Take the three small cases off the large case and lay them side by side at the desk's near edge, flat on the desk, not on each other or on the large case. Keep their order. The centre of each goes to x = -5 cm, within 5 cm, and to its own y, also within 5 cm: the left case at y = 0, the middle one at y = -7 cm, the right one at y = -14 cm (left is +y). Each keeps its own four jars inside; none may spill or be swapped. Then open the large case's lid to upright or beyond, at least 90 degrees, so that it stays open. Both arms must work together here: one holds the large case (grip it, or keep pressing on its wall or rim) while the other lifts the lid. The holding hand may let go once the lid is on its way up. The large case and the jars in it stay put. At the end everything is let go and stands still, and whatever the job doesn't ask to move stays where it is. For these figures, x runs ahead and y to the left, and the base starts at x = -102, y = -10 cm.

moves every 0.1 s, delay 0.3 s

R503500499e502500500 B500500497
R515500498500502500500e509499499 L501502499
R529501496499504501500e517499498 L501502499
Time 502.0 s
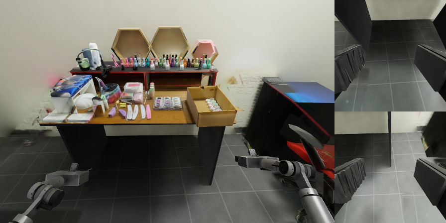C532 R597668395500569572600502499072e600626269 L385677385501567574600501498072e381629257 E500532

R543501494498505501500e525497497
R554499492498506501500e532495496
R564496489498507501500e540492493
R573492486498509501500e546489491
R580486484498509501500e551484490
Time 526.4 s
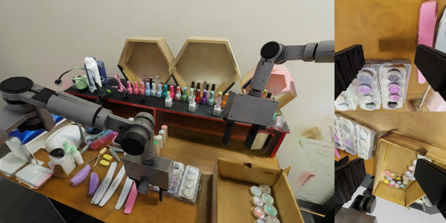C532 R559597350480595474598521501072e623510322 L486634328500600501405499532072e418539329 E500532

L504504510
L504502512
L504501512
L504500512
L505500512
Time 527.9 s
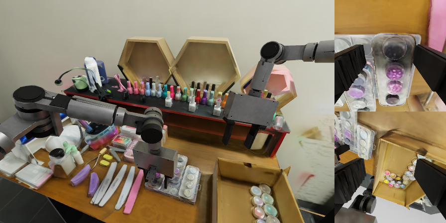C532 R559597350480595474598521501072e623510322 L490638341500600501405500532068e423544329 E500532

L500500500500500500491
L500500500500500500491
L500500500500500500491
L500500500500500500491
L500500500500500500495
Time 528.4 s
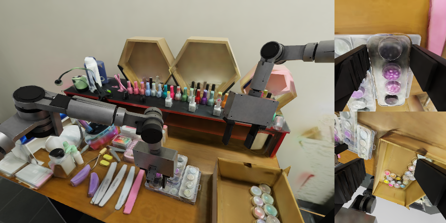C532 R559597350480595474598521501072e623510322 L490638341500600501405500532053e423544329 E500532

L500500500500500500495
L500496500500500500495
L500493500500500500505
L500488500
L500483500
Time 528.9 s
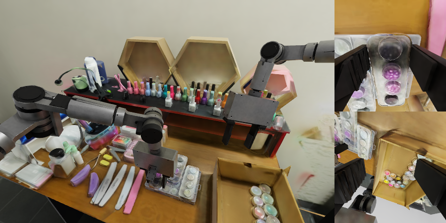C532 R559597350480595474598521501072e623510322 L490638341500600501405500532052e423544329 E500532

L501482500
L501483500
L500491500
L500497500
hold
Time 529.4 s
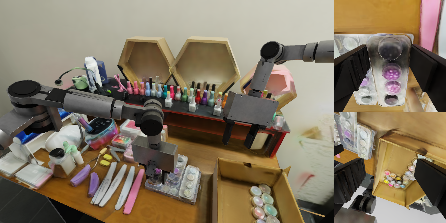C532 R559597350480595474598521501072e623510322 L490631341500600501405499532052e423541328 E500532

hold
L500501498e499500500
L498503492e498498500
L496505483502500500500e496495501
L493506475503501500500e494493501
L489508468e493491501
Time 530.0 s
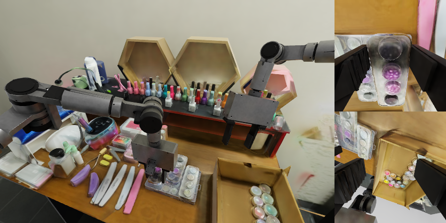C532 R559597350480595474598521501072e623510322 L490630340500600501405499533052e422539328 E500532

L484509463501502500500e492490501
L480509459e492490500
L477508457500502500500e492491500
L476507458498502500500e492491500
L477506463e494493500
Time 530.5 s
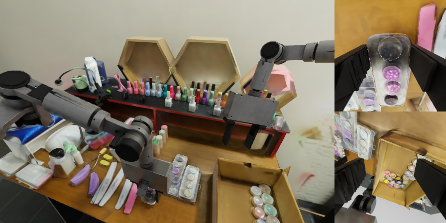C532 R559597350480595474598521501072e623510322 L485634324500600504406499534052e418535329 E500532

L481504472498501501500e496495500
L488502483e497497500
L495500494e499498500
hold
hold
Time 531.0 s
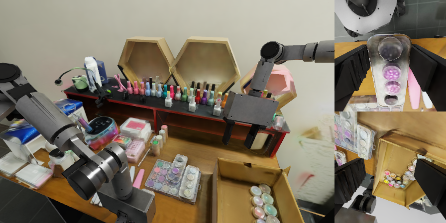C532 R559597350480595474598521501072e623510322 L474637305500600501407499536052e415532329 E500532

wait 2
L501506500
L501511500
L499512499500499500500
L499511499
L500510500e498517503
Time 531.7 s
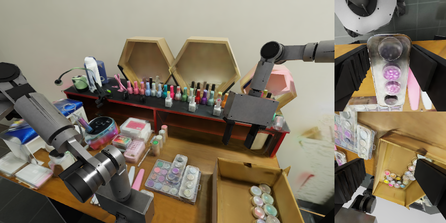C532 R559597350480595474598521501072e623510322 L474638304500600501407499536052e415532329 E500532

L500510500e497518503
L500506498499500500514
L500502499500500500509
hold
hold
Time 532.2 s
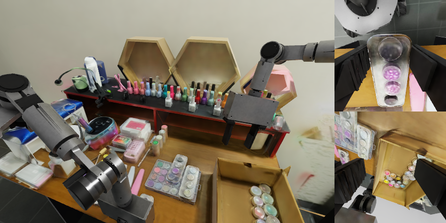C532 R559597350480595474598521501072e623510322 L474644304500600501406500535057e415538330 E500532

hold
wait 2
L500495500
L500491500
L501484501
L502479501
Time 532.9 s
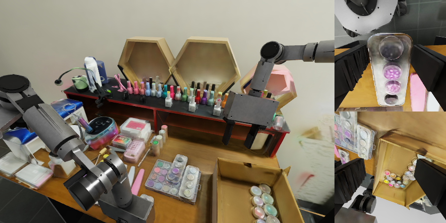C532 R559597350480595474598521501072e623510322 L474644304500600501406500535061e415538330 E500532

L509476505500500500508e497494499
L515474509500500500508e501496499
L511485505
L504496501
hold
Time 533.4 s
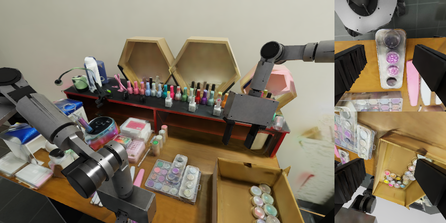C532 R559597350480595474598521501072e623510322 L476634305499600501406499535068e414534329 E500532

hold
L501500502e501500500
L507501505e506500499
L514502510500499502500e514499497
L519502515500499503500e522499494
L525502517500499503500e526498492
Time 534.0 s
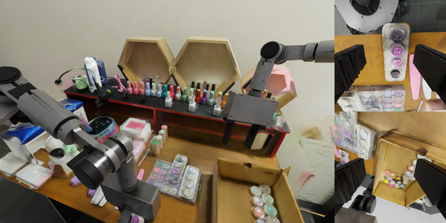C532 R559597350480595474598521501072e623510322 L478632307500600501406500535068e416533329 E500532

L530502519e530498490
L533500519500498501500e532499488
L535498519e533499486
L537496518e534500484
L537495516e533500483
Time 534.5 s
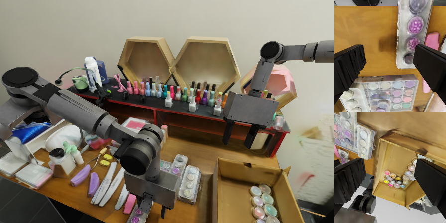C532 R559597350480595474598521501072e623510322 L491633315496600500406496533068e428533325 E500532

L536494513500500498500e530501482
L533493510500500497500e524500484
L528493508501500497500e520501486
L521494506e515501489
L512496503e509501494
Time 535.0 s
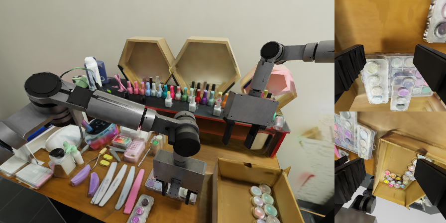C532 R559597350480595474598521501072e623510322 L509630324497600500405497532068e444533318 E500532

L505498501e502500498
hold
hold
hold
hold
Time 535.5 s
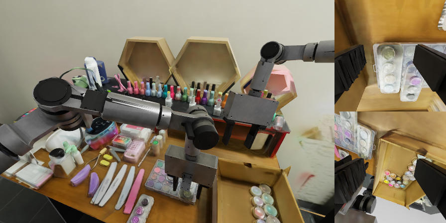C532 R559597350480595474598521501072e623510322 L517628327499600501405499532068e450534313 E500532

L500505501
L501510502500500499500
L501513502
L500513502
L500512501
L500512501
L500508501
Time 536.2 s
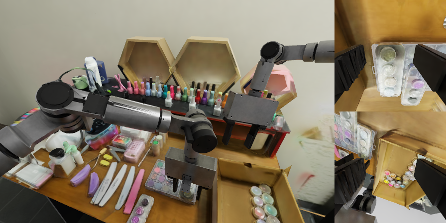C532 R559597350480595474598521501072e623510322 L517632327500600501405499532068e451536314 E500532

L500507500
L500509500
L500507500
L500503500500500500495
L500500500500501500495
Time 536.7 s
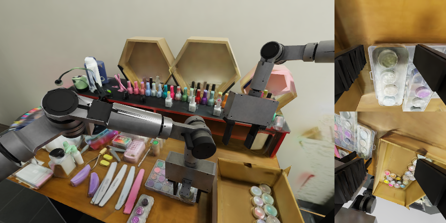C532 R559597350480595474598521501072e623510322 L517637328500600501405499532068e451539314 E500532

L500500500500500500491
L500500500500500500491
L500500500500500500491
L500500500500500500491
L500500500500500500491
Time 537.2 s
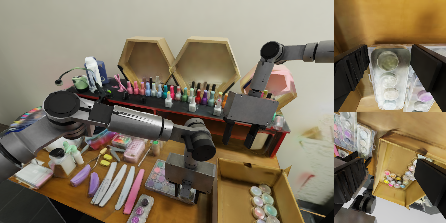C532 R559597350480595474598521501072e623510322 L517638328500600501406499533057e452540314 E500532

L500500500500500500495
L500500500500500500495
L500497500500500500495
L500493500500500500505
L500488500
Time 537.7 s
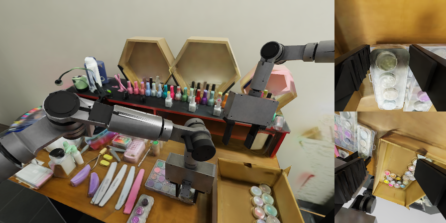C532 R559597350480595474598521501072e623510322 L517638328500600501405499533052e452540314 E500532

L500484500
L500482501
L500482501
L501490500
L501497500
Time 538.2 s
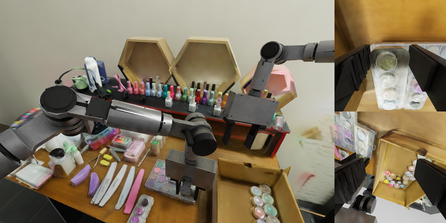C532 R559597350480595474598521501072e623510322 L517633328500600501406500533052e451537314 E500532

hold
hold
L500501496e501500500
L500504484e501497499
L500507469501500500500e501493497
L497508457e501490496
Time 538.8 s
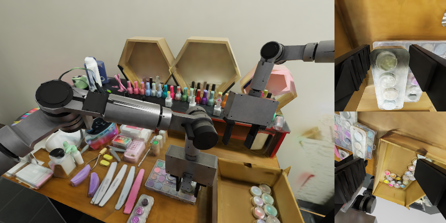C532 R559597350480595474598521501072e623510322 L517629327500600501405500533052e451535313 E500532

L492509448501501500500e501489496
L486510443e501488496
L481509444e501488496
L478508450499502500500e501490496
L480506461e500492497
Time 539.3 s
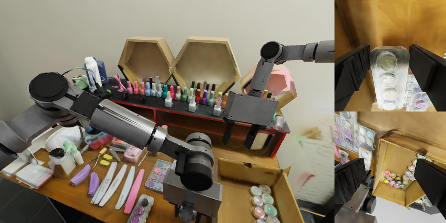C532 R559597350480595474598521501072e623510322 L515634306500600502405499532052e451530312 E500532

L486503477e501495498
L495500491e501498499
hold
hold
hold
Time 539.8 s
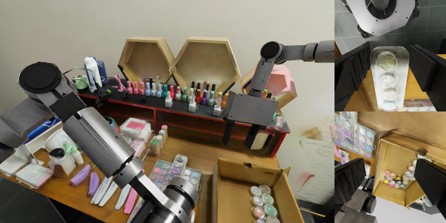C532 R559597350480595474598521501072e623510322 L507637286500600502406499534052e451526311 E500532

hold
L500506501
L499511500
L499512500
L499511500
L499510500
L500510500e501512503
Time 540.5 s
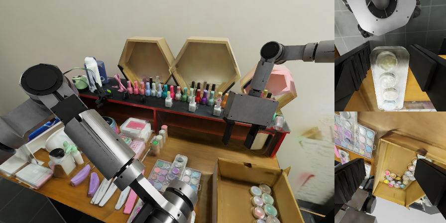C532 R559597350480595474598521501072e623510322 L507639286501600502406500534052e451527311 E500532

L500506500499500501514e500510503
L499502499499500501509
hold
hold
hold
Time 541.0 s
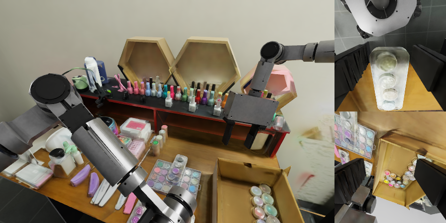C532 R559597350480595474598521501072e623510322 L507644286500600501406500534061e452531311 E500532

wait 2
L500495500
L500491500
L501485501
L501479502
L501476509500500499511
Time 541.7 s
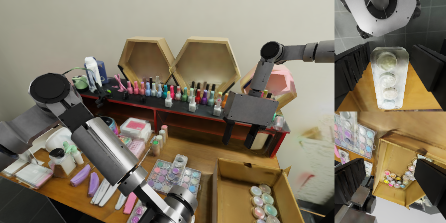C532 R559597350480595474598521501072e623510322 L507643286500600501406500534061e452530311 E500532

L501474517500500499511
L501485511
L501496503
hold
hold
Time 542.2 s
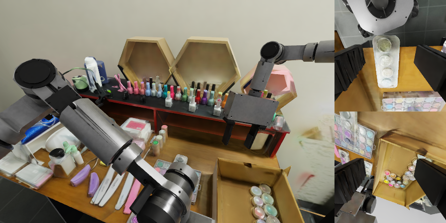C532 R559597350480595474598521501072e623510322 L507632290500600501406500534071e448526313 E500532

hold
L501500504e500501500
L504500515e499502502
L506499529500501501500e498504504
L507499541e496506505
L506500550e494507507
L503499556500500500500e493508508
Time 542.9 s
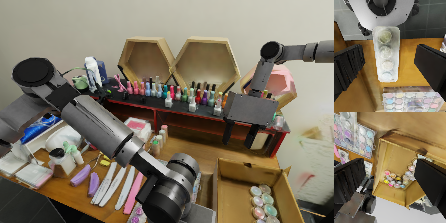C532 R559597350480595474598521501072e623510322 L508631295500600501406500535071e447526314 E500532

L499498558e493508508
L496498557500501500500e493508507
L493498553e494508507
L491498545500501499500e494507506
L492499533e495505505
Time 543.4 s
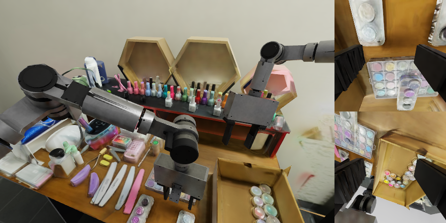C532 R559597350480595474598521501072e623510322 L509630323500600501407499537071e444529317 E500532

L494499520e498504502
L498500508e500502500
hold
hold
hold
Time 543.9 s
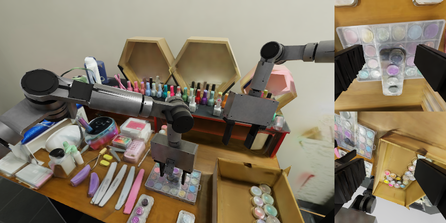C532 R559597350480595474598521501072e623510322 L505629340500600501408500538071e441532319 E500532

hold
R500500500500500500495 L500504502
R500500500500500500495 L501508505
R500500500500500500491 L501510507
R500501500500500500491 L501510507
R500500500500500500491 L501510505
R500500500500500500491 L501511504
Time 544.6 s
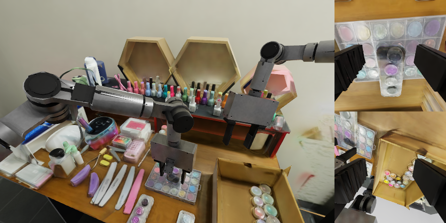C532 R559597350480595474598521501065e623510322 L505631342500600501408500538071e442534319 E500532

R500500500500500500491 L500512502
R500500500500500500491 L500512501
R500500500500500500491 L499506500500500500495
R500500500500500500491 L500502499500500500495
R500500500500500500491 L500500500500500500491
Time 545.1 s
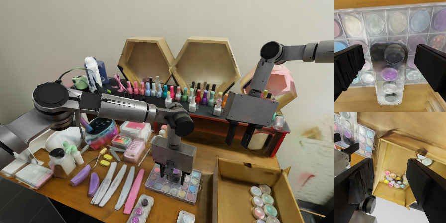C532 R559597350480595474598521501046e623510322 L505637345500600501407500538071e443538319 E500532

R500500500500500500491 L500500500500500500491
R500500500500500500491 L500500500500500500491
R500500500500500500491 L500500500500500500491
R500500500500500500491 L500500501500500500491
R500500500500500500491 L500500500500500500491
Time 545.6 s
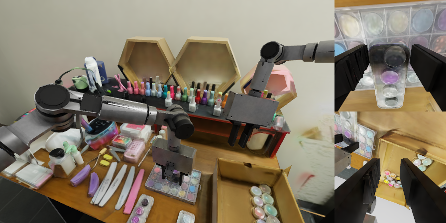C532 R559597350480595474598521501027e623510322 L505638344500600501408500538056e443539319 E500532

R500500500500500500492 L500500500500500500491
R500500500500500500494 L500500500500500500495
R500500500500500500495 L500500500500500500495
R500500500500500500495 L500499500500500500495
L500500500500500500505
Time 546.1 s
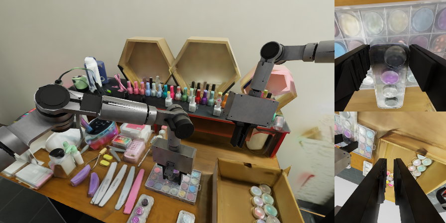C532 R559597350480595474598521501008e623510322 L506638345500600501408500538052e443539319 E500532

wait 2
R497496501500500500505 L500496500
R494493503 L500493500
R489488505 L500488500
R485484507 L500483500
R483483507 L501482500
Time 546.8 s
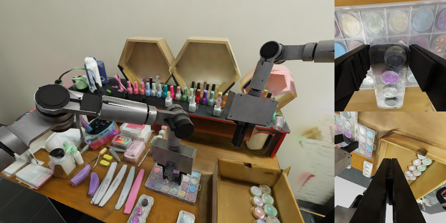C532 R558596350480595474598521501000e622510322 L506637345500600501408500538052e443539319 E500532

R484483507 L501483500
R491490504 L501490501
R497498501 L500497501
hold
hold
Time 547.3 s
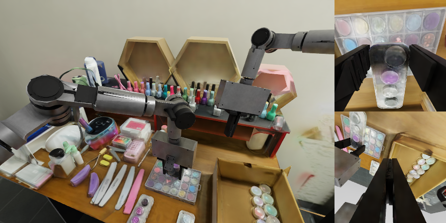C532 R551588353480595474598521501000e615509323 L506630345500600501408500538052e442535319 E500532

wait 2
L500500498e501500499
L499503491500499501500e500499500
L497505483500498502500e498498501
L495507475501498502500e496496501
L493509468501498502500e494494502
L491509463501498502500e494494502
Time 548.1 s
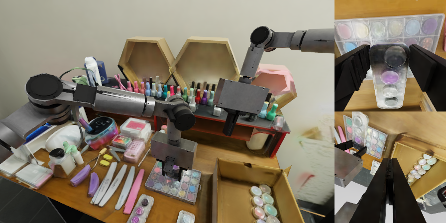C532 R550588353480595474598521501000e614509323 L505630342499600501407498537052e442534319 E500532

L490508458e493494502
L488506455501499500500e492493503
L485504453e492492503
L483503453500499499500e492493502
L483502455499499498500e492493502
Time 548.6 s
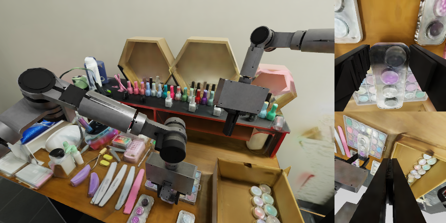C532 R550588353480595474598521501000e614509323 L501635323496600503406495533052e439531320 E500532

L483500460e493494502
L484499466499500498500e494495501
L488499474e495496501
L492499486e498498501
L498500495e499499500
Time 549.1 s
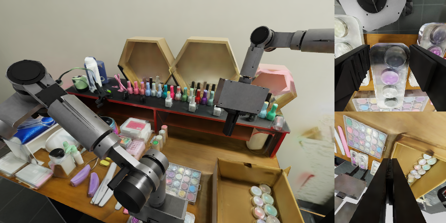C532 R550588353480595474598521501000e614509323 L493636299498600502405498530052e436528321 E500532

hold
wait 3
L500504500
L500509500
L500511499499499500500
L500511499
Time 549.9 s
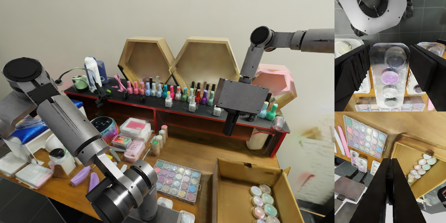C532 R550588353480595474598521501000e614509323 L490636294500600502405499531052e435527321 E500532

L500510500
L500509500
L500508500
L499507500
L499504500500500500514e499508502
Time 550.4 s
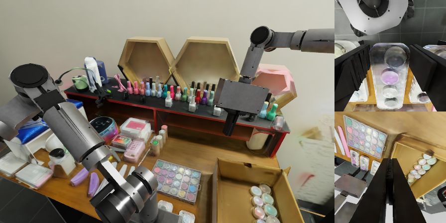C532 R550588353480595474598521501000e614509323 L490641294500600501405500530052e436530322 E500532

L500501500500500500509e498507502
hold
hold
hold
hold
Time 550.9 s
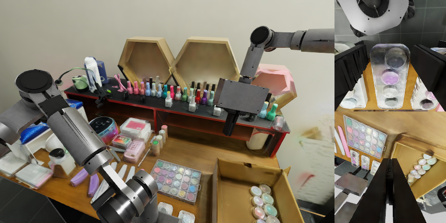C532 R550588353480595474598521501000e614509323 L491644294500600501405500530061e436533322 E500532

hold
L500496499
L500491500
L500484501500500500495
L501479502500500500495
L502476510500500500491
L503475517500500500491
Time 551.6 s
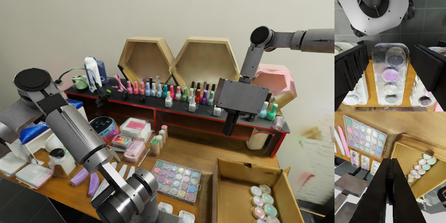C532 R550588353480595474598521501000e614509323 L491641294500600501404500529059e435532322 E500532

L503485511500500499491
L501496503500500499491
L500500500500500500491
L500500500500500500491
L500500500500500500491
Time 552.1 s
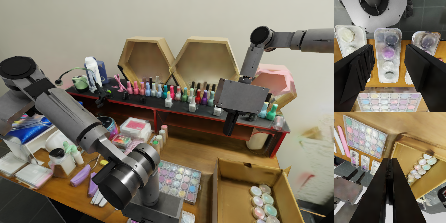C532 R550588353480595474598521501000e614509323 L491631298500600501405500530041e431527323 E500532

L500500500500500500491
L500500500500500500491
L500500500500500500491
L500500500500500500491
L500500500500500500492
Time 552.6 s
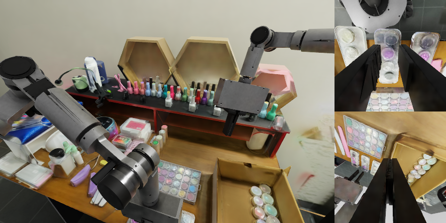C532 R550588353480595474598521501000e614509323 L491631298500600501405500530022e431527323 E500532

L500500500500500500494
L500500500500500500495
hold
hold
hold
